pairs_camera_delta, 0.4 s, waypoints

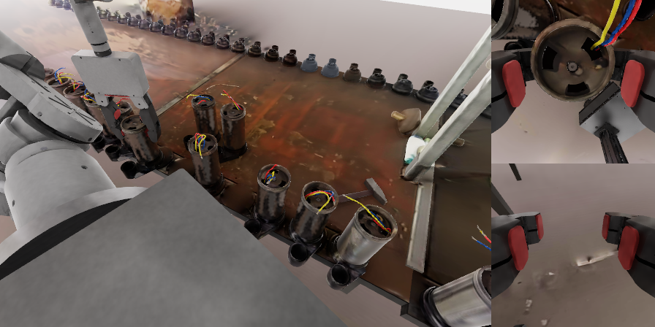R 594 677 627, 57 7 82, 67 54 -51, 106. L -386 -105 846, 0 68 74, 99 12 -11, 106. Base. Head 46 48. Camera 698, 0 -67 -74

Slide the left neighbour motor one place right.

R: position x=+0 y=+0 z=+0 rotation rx=-0.1 ry=+0.0 rz=+0.0 | L: position x=+0 y=+0 z=+5 rotation rx=+0.1 ry=+0.0 rz=-0.1 grip=-1 | base forward=+0 left=+0 turn_left=+0.0
